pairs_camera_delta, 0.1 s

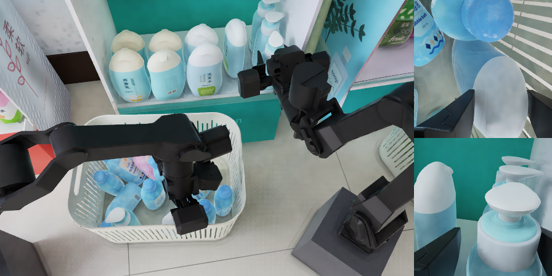R 141 -184 738, -21 -80 57, 97 -24 2, 52. L -55 161 746, 1 74 68, 31 64 -70, 32. Camera 887, 0 -46 -89

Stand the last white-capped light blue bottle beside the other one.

R: position x=+4 y=+9 z=-9 rotation rx=+0.0 ry=+0.1 rz=-0.4 grip=-4 | L: position x=-1 y=-5 z=-9 rotation rx=+0.0 ry=-0.2 rz=-0.1 grip=-10
